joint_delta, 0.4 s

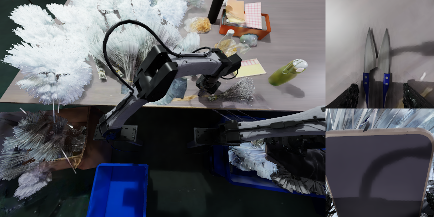R joints -93 116 62 -38 0 -71, -19 -571 -52, 0 3 -100, -40 -92 -3, 94. L joints -63 141 122 -59 -7 -26, 257 -213 19, 20 -13 -97, -60 -80 -2, 46. Camera -87 0 553, 38 3 -92, 4 -100 -2

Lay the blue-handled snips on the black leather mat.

R502507501514499493500 L506503485525502512499
